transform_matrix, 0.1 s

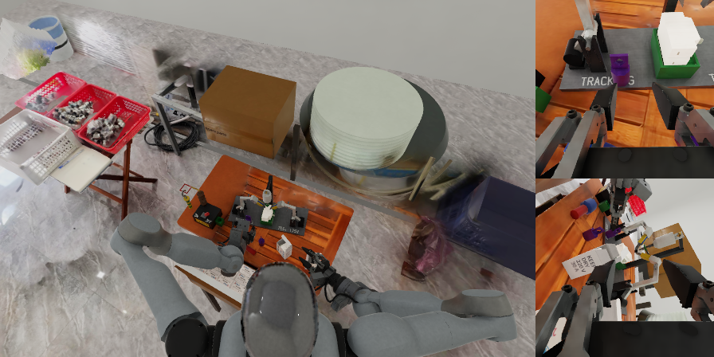R 361 -92 155, 69 70 -17, 39 -16 91, 54. L 524 132 62, 77 -16 -62, -20 -98 0, 41. Camera -110 4 1338, 57 3 -82, 3 -100 -2
right matrix: -0.612 0.390 0.688 0.361 0.691 -0.159 0.705 -0.092 0.384 0.907 -0.173 0.155; gripper: 0.054
left matrix: 0.602 -0.203 0.772 0.524 -0.128 -0.979 -0.157 0.132 0.788 -0.004 -0.616 0.062; gripper: 0.041

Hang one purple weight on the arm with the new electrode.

right matrix: -0.612 0.389 0.688 0.361 0.692 -0.158 0.704 -0.091 0.383 0.908 -0.173 0.155
left matrix: 0.602 -0.199 0.773 0.531 -0.127 -0.980 -0.153 0.136 0.788 -0.006 -0.615 0.061; gripper: 0.042
